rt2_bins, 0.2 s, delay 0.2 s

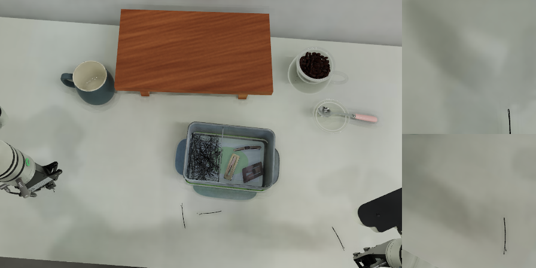R 132 -339 91, 0 0 -100, 39 -92 0, 18. L 280 300 89, 0 0 -100, 54 -84 0, 1. Camera 149 2 851, 30 -2 -95, -1 -100 2

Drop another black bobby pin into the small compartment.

0 130 129 124 128 128 128 180 129 121 128 128 128 128 255
